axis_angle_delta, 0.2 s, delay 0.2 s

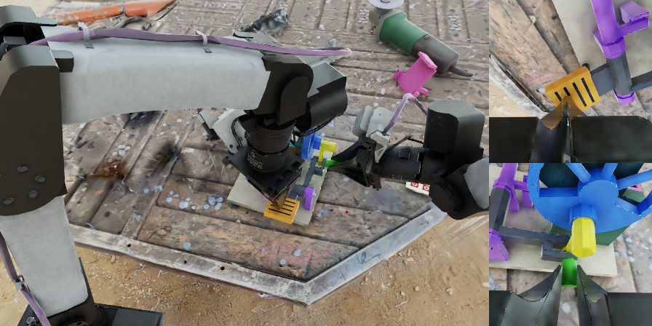R 329 -68 49, 30 92 -25, 94 -24 25, 14. L 217 33 80, 10 15 -98, 82 -57 -1, 0. Camera -82 1 558, 61 15 -78, 15 -99 -8

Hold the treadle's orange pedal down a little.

right position: 0.0 0.1 0.1; rotation: 0.02 -0.17 0.98 0.5; gripper: 2.5
left position: 0.0 0.0 0.0
